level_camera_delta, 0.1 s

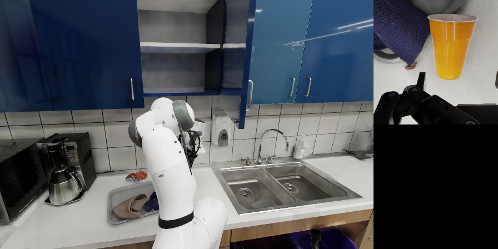R 8 598 985, -19 98 7, 33 -1 94, 88. Camera 751, 0 28 96, 100 0 0

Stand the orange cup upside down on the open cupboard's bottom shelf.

R493545510501502501499
